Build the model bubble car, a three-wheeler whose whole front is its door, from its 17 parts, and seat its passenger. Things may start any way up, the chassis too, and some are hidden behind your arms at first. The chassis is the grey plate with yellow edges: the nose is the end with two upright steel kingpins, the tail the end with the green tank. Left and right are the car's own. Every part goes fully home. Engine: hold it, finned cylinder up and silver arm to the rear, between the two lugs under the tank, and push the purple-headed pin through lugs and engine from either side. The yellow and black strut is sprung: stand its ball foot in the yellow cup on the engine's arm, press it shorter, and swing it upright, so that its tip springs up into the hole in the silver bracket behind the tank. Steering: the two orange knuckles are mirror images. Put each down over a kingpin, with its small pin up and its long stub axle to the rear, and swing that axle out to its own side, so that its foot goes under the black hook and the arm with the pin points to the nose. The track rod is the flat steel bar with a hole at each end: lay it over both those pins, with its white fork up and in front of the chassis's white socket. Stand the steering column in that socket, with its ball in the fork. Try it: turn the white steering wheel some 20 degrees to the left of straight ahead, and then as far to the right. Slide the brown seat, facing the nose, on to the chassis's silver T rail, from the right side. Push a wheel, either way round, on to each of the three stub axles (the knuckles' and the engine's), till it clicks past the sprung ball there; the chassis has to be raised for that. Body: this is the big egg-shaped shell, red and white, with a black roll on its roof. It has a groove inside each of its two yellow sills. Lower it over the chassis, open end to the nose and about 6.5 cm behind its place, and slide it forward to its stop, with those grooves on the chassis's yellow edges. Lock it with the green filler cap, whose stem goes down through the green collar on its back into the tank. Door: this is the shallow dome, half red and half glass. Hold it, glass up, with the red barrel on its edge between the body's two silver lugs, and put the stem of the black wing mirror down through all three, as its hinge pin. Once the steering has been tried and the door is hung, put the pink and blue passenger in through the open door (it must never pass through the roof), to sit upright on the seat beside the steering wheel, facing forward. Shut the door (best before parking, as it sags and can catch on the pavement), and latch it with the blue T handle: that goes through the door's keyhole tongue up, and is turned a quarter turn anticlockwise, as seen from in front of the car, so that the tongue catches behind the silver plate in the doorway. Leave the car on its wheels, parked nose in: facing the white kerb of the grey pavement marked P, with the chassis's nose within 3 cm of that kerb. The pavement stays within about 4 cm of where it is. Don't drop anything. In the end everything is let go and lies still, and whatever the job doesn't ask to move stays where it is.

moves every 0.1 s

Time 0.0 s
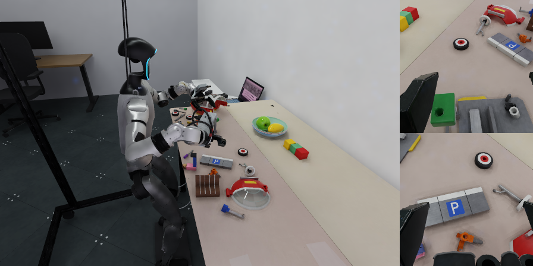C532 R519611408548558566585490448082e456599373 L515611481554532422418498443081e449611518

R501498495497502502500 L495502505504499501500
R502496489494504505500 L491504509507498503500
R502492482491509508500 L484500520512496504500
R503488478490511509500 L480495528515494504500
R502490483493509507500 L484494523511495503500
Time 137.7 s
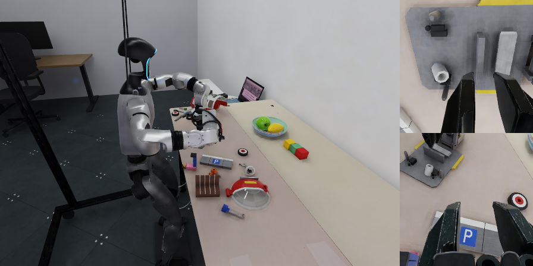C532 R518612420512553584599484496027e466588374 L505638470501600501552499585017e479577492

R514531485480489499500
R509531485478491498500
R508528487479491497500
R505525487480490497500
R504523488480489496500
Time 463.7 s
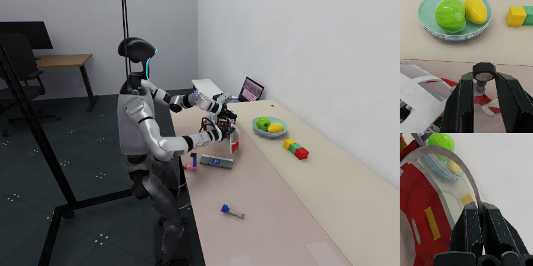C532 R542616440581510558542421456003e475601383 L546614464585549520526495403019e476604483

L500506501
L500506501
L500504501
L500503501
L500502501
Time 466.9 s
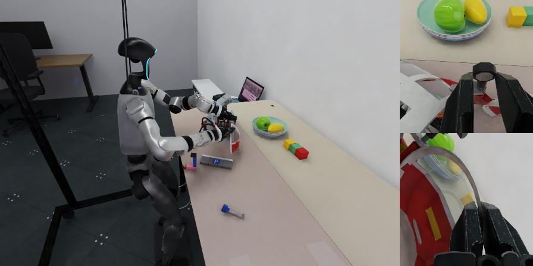C532 R542616440581510558542421456003e475601383 L547616464586548520526495404019e475605483

L499496501
L499496501500499501519
L499497501500499501519
L500497499500500500515
L500496496
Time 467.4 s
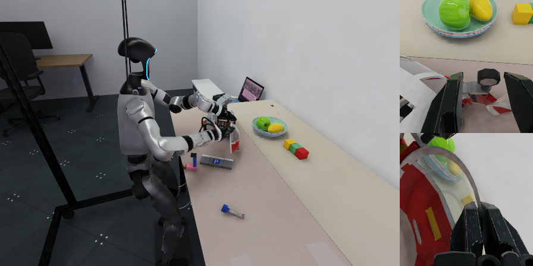C532 R542616440580510559542421456003e475601383 L546616465584550522528496404036e475605483

L500496496
L500495496
L500495496
L500496497
L500498498
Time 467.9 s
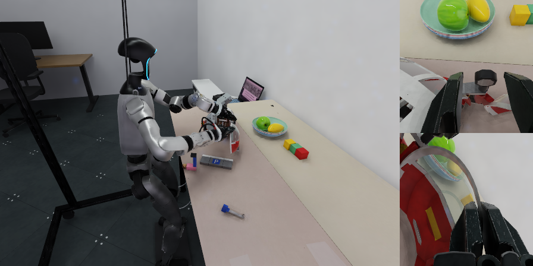C532 R542616440580510559542421456003e475601383 L546615465584549522527496404036e476605483

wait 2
R500500499
R500500497
R501500498
R502500499
R502500501
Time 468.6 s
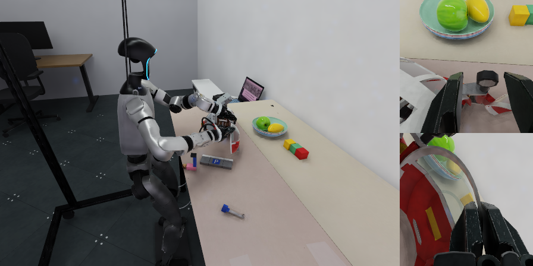C532 R542616440580510559542420456003e475601383 L546615464584549521527496404036e476605483

R502500502
R501500503
R499500503
R498500502
R496500502
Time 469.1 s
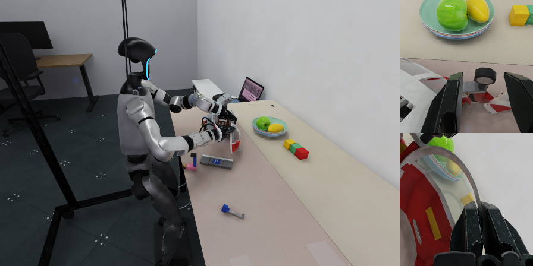C532 R542616440581509558541421455003e475602383 L546615464584549521527496404036e476605483

R496500500
R497501499
R499501498
R500500497
R502500498
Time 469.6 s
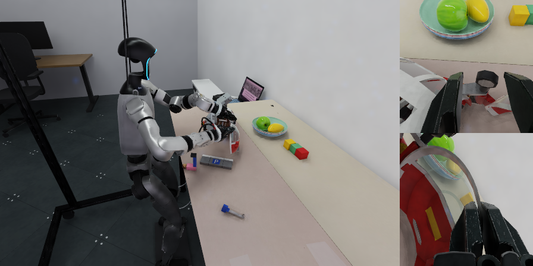C532 R542616440581510558541420456003e475601383 L546615464585549521527496404036e476605483

R503500500
R503500502
R503500504
R501500505
R498500505
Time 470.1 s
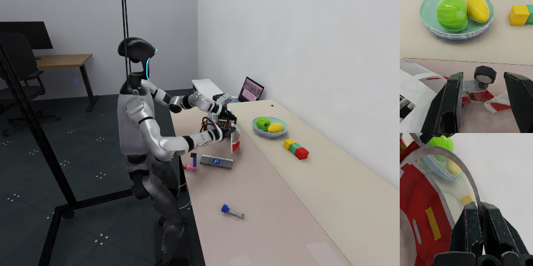C532 R543616440581509558542421455003e475602383 L546615464585549521527496404036e476605483

R496501503
R495500502
R495500500
R496501498
R499501499
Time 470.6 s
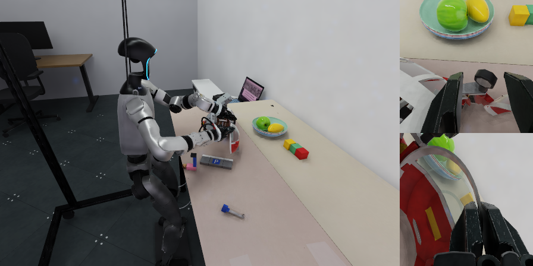C532 R542616440581510558541420456003e475601383 L546615464585549521527496404036e476605483

R501500500
R501499501
hold
hold
hold
hold
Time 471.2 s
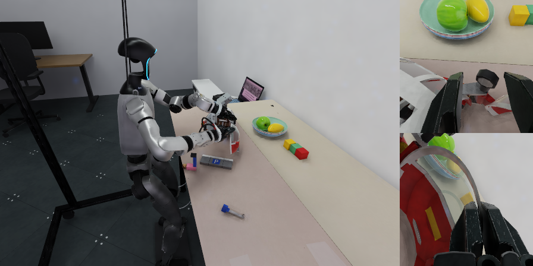C532 R542616440581510558542420456003e475601383 L546615464585549521527496404036e476604483

hold
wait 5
L500494500
L500488500
L501487499
L502489498
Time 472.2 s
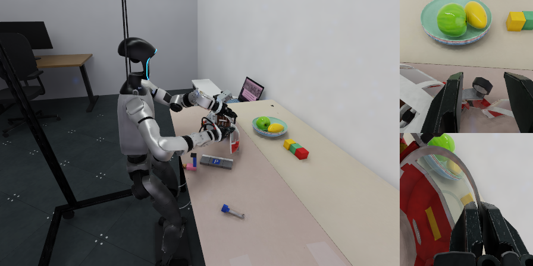C532 R542616440581510558542420456003e475601383 L547610464585548521526495404036e476603482

L502495499500500501463
L501500501500499501463
L500503502500499501477
L500502501
L500502501
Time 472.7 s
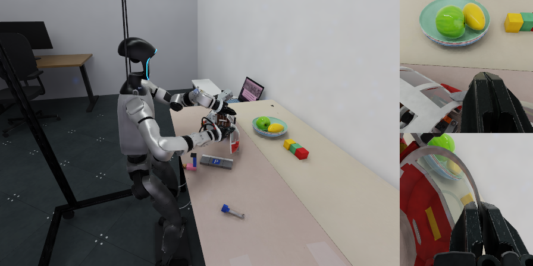C532 R542616440581510558542420456003e475601383 L547610463585549521526495404000e477601482

L500502502
hold
L500503501
L500506501
L500508501
L500509501
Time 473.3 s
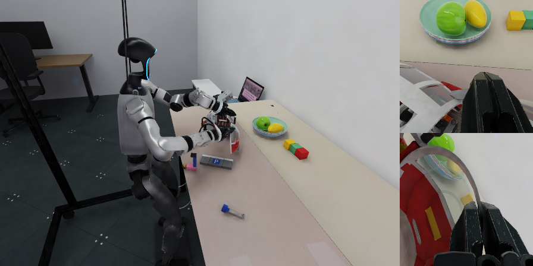C532 R542616440581510558542420456003e475601383 L547611464584549521527495404000e477602482

L500509501
L500509500
L500506500
L500503500
hold
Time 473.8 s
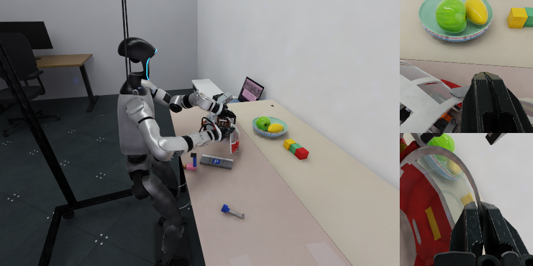C532 R542616440581510558542420456003e475601383 L547614464584549521527495404000e476603482

hold
hold
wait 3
L500496500
L500491500
L500492500500501501514
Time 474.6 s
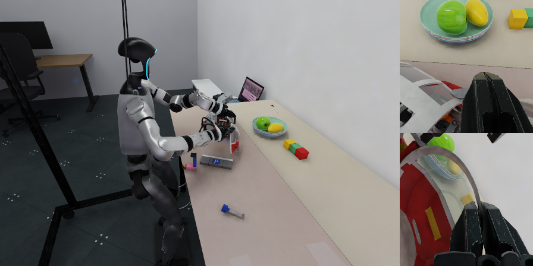C532 R542616440581510558542420456003e475601383 L547613464585549522527496404001e476603482

L500495499500501500507
L500498499
L500497500
L500498500
L500498500
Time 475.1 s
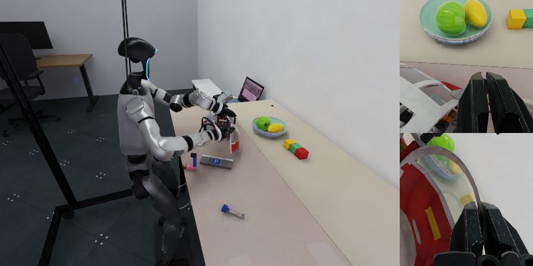C532 R542616440581510558542420456003e475601383 L547612464585549521526496404004e477603482

hold
R500500500500500500517
R500500500500500500517
R500501500500500500512
hold
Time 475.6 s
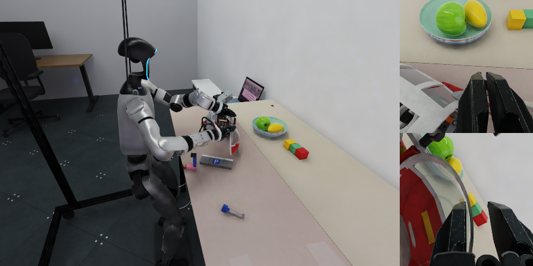C532 R542616440580509559541421456019e475601383 L547612464585549521526496404004e476603482

hold
R500502499
hold
L493495498
L486491496
L480489494
L479490494
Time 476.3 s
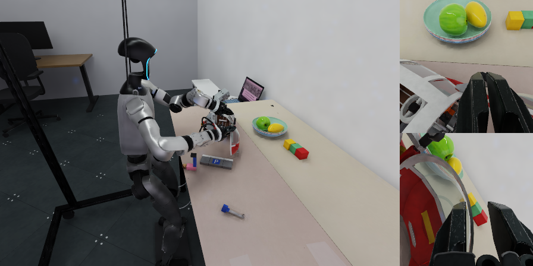C532 R542616440581509559541421456019e475601383 L542608463585548522527496404004e476604482

L486494496
R495500496 L494498498
R491500494 L498501499
R489498493 L499503500
R493496497 L499502500
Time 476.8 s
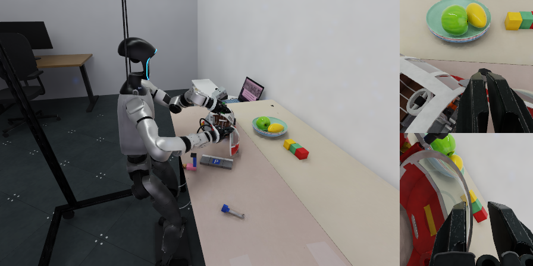C532 R539616438581510558541420456019e473600381 L540607463585548522527496404004e475605482

R494496497 L499503499e498503493
R494498497 L500502500e498503492
R493498495
R493498496 L501499502
R493498496
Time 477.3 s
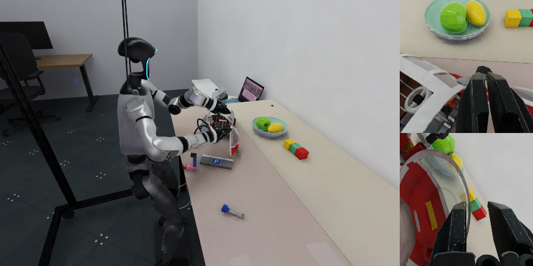C532 R537616436581509558541420456019e471598379 L540607462585549521527496404004e475606480

R494498497
R497498498
hold
hold
hold
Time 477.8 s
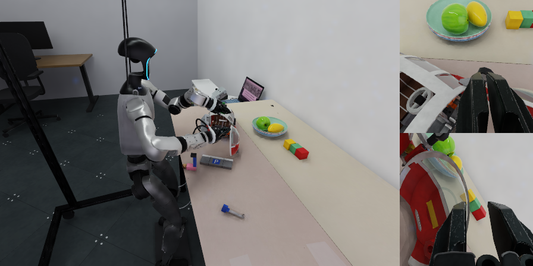C532 R536615436580509559541420456019e470597378 L540607463585548522527496404004e475606480

hold
hold
hold
hold
R493500496
R487499491
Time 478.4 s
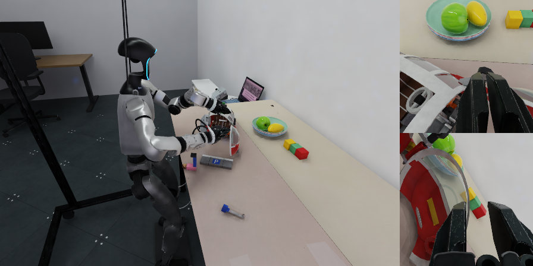C532 R534616434581510558541420456019e469596377 L540607463585548522527496404004e475606480

R485500496494495502512
R487500504489490503512
R488503508484488505507
R488504508483488505500
R487506506482488505500
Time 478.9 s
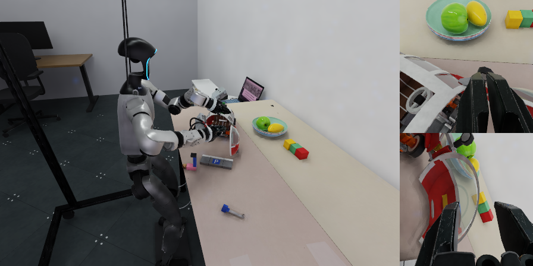C532 R529615435571525566550416478030e468588375 L540607463585548522527496404004e475606480

R487507503481489504500
R487506502480489503500
R486504501480489503500
R486504499480490503500
R486504498480490502500
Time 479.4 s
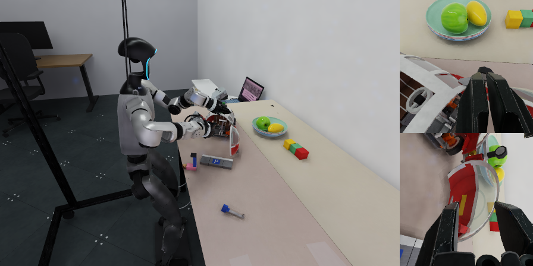C532 R522616437557548567556418511030e467581375 L540607463585548522527496404004e475606480

R486503497480490501500
R487501496480490500500
R486501495480490500500
R485501494481489500500
R484501493481489499500
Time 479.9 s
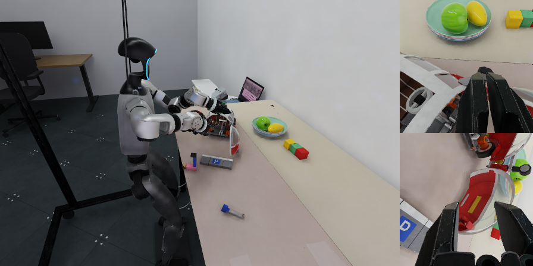C532 R515616435545567559552426543030e466575375 L540607463585548522527496404004e475606480

R485501492480489499500
R485502491480490499500
R486502489480490499500
R486503487480490498500
R487503487480490498500
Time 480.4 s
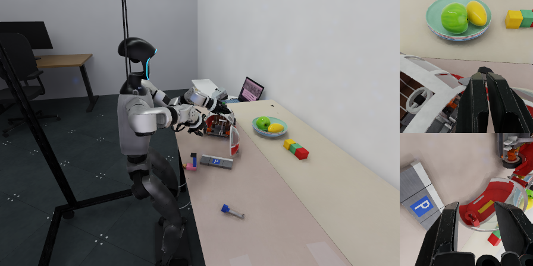C532 R508617431537582544541443571030e464571376 L540607463585548522527496404004e475606480

R488504485480490498500
R488504484480491499500
R489504481480491499500
R489504481480491499500
R490505479480491499500
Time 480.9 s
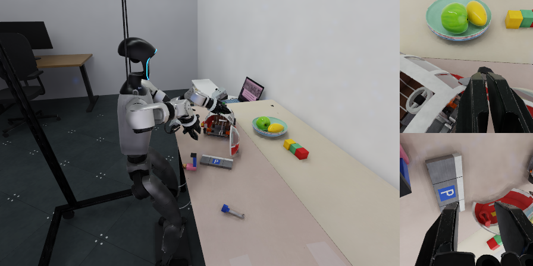C532 R501618425533591524528466590030e462568376 L540607463585548522527496404004e475606480

R490505478480491499500
R491505476479491500500
R492505477481492501500
R496504483487495501500
R496505485491497502500
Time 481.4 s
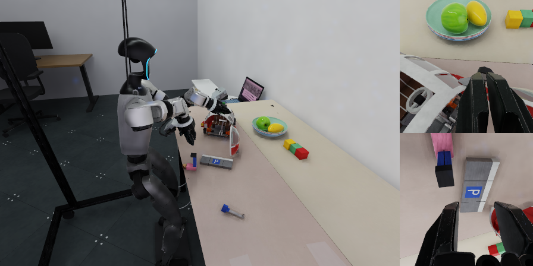C532 R497620417531595505516490598030e461567376 L540607463585548522527496404004e475606480

R496507487493499503500
R496507488494500504500
R497508489495500504500
R497507490495500504500
R498507489495501504500
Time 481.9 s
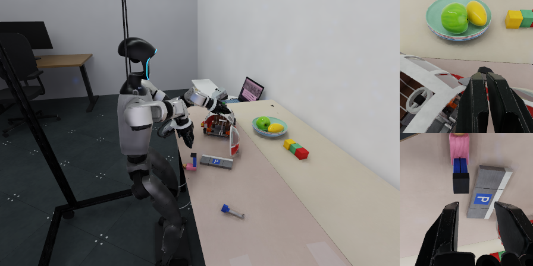C532 R495621414527596499512498599030e461567376 L540607463585548522527496404004e475606480

R498506489495501504500
R498505491497501503500
R500504494498502502500
R501504495
R501503496
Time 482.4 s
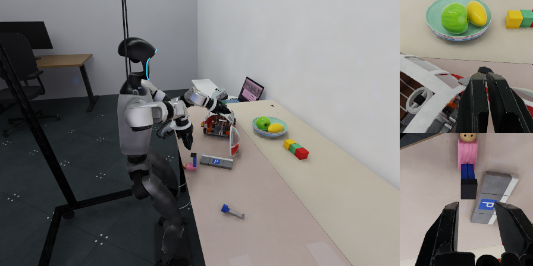C532 R494622412524597496512501599030e461567376 L540607463585548522527496404004e475606480

R501502496
R501502496
R501502497
R501501498
hold
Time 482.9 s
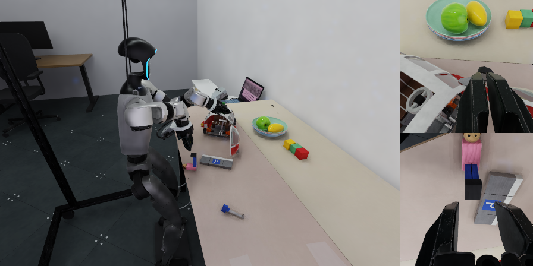C532 R494623411523597495513502599030e461567376 L540607463585548522527496404004e475606480

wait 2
R503508499
R505515499
R504513499
R505510499
R504509499
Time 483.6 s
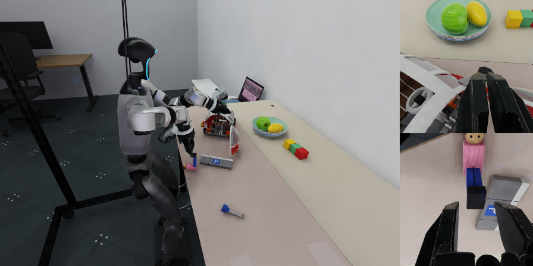C532 R495628411523597495514502599030e463570376 L540607463585548522527496404004e475606480

R504510499
R503508499
R503506500
R502506500
R502506500
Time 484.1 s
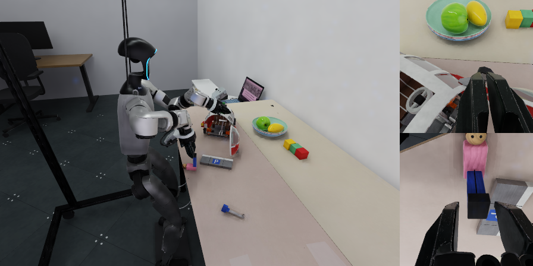C532 R496631410523597494514503599030e465573375 L540607463585548522527496404004e475606480

R502507500
R502505500
R501502500500499499469
R501500500500499499469
R500499501500499499483
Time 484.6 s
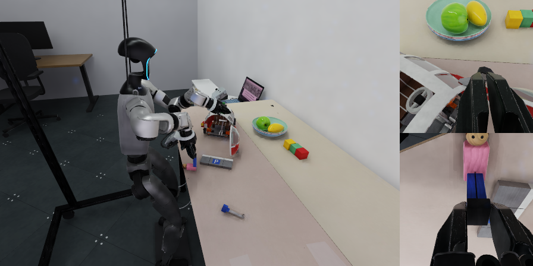C532 R497633410523597494514502599018e465574375 L540607463585548522527496404004e475606480

R500499501500499500483
R500499501500499500483
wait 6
R500489500 L501491509500499497540
R500478500 L503482519500499494540
R499478505505505501490 L499476526498501490540
R498484510509509503490 L496475530497504488540
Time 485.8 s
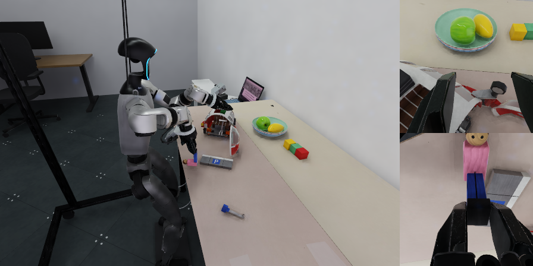C532 R497627411524597496515500599018e464571376 L540602470588542522528494404057e474607485

R498490512511510503490 L493476526496506488532
R501491512511511503490 L487483525495507489516
R501493513512512504490 L482490526493508490500e482519524
R502494514512511505490 L480492526492508490500e479519523
R502496514512511506490 L476492525491506490500
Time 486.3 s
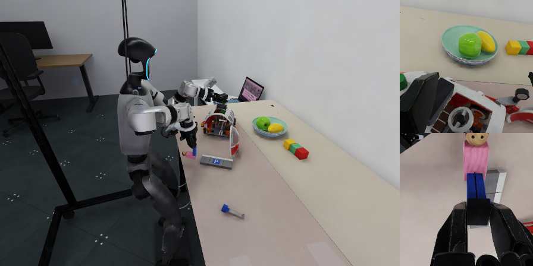C532 R497624417518598509528486595018e464570376 L534598483594531511518482403080e467614496

R502497514512511506490 L473494525489505491500
R502498512511511506490 L473496522489505492500
R503499514513512507490 L473496521487505492500
R504501517515513508490 L473498521484505491500
R505502518516514510490 L478503520482505493500
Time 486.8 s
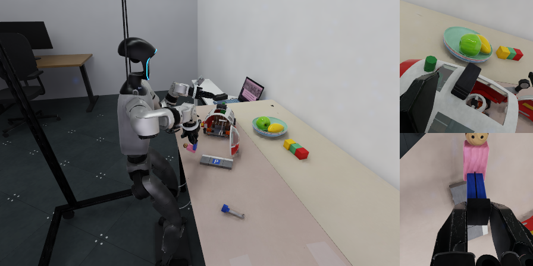C532 R498623424511596526544472585018e466574376 L522600494597523500509461408080e454621504

R505504517515514511490 L485505519481506494500
R506505515515515512490 L493502511487504496500
R506506514515515512490 L497500506494502498500
R506506514515515512490 L500499501
R507506514515515512490
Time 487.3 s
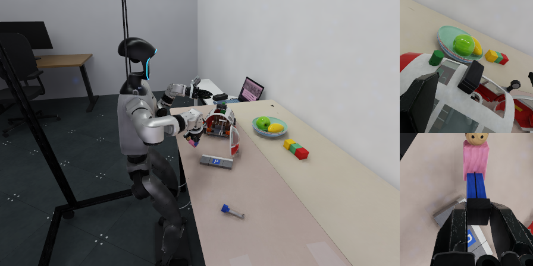C532 R500625431502589546564464568018e469580376 L519600497598518494504449414080e448624505

R507506514515515512490
R508506513514515512490
R508506513514514513490
R509506512514514513490
R509506512515514512490
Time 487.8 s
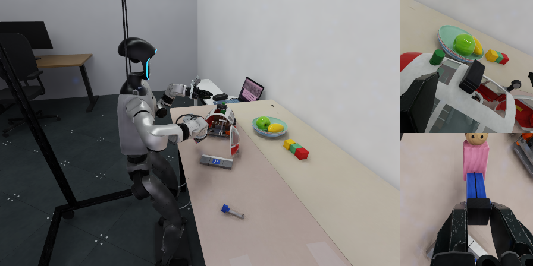C532 R503628438498577564582465545018e471587377 L519601498598518494504449414080e448624505

R509506512515515512490
R509506512515514512490e500522503
R510506513514514512490e500523504
R512504513515514511490
R513502513515514510490
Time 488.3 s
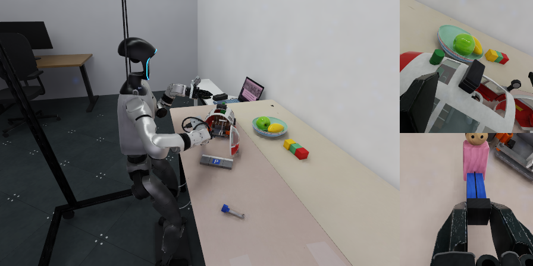C532 R506632443500561579594474520018e472596379 L519601498598518494504449414080e448624505

R512503512515514510490
R512502513515514510490
R512502513516514510490
R512502513516514510490
R509500508511509506490
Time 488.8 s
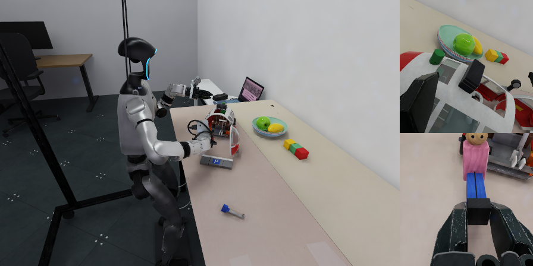C532 R511635449509543590599487496018e471605382 L519601498598518494504449414080e448624505

R508497508510508504490
R508497508510508504490
R507497510511508505490
R505497506507505503490
R505497505507505502490
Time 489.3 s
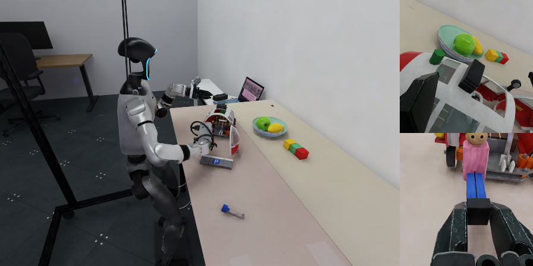C532 R514636452516534593599495485018e470609384 L519601498598518494504449414080e448624505

R505496506508505502490
R506496508509506503490
R506496508509506503490
R504496505507505502490
R502496502504502501490
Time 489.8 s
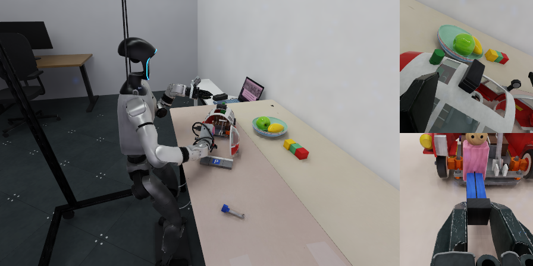C532 R516637454523526594597501476018e470612386 L519601498598518493504449414080e448624505

R501495501
R500495502
R500494503
R500494503
R500495502
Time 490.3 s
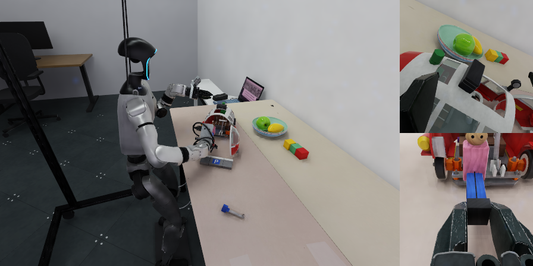C532 R516636454523526594597501476018e470612386 L519601498598518493504449414080e448624505

R499497502
R500498501
R500498501
hold
hold
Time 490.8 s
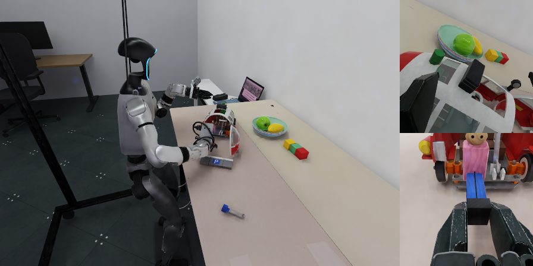C532 R516635454523525594597501476018e470612387 L519601498598518493504449414080e448624505

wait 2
R503500509
R505500518
R507503523
R507508522497501501490
R507508522497502501490
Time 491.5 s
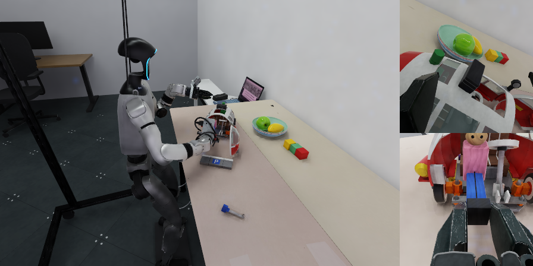C532 R519633463523521595597501477018e474614392 L519601498598518493504449414080e448624505

R507508522497501501490
R506509523497501501490
R507509522496501501490
R507509522496501501490
R507508521496501501490
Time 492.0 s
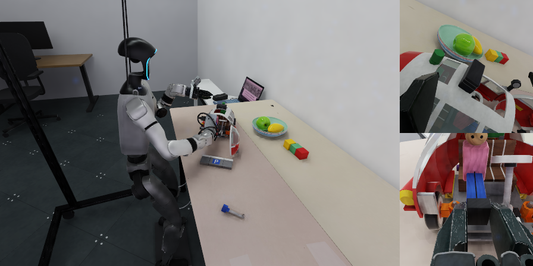C532 R522633475523521595597501476018e478616400 L519601498598518493504449414080e448624505

R505508514497500501490
R504508510497500500490
R503507510497500500490
R503505511
R502504510
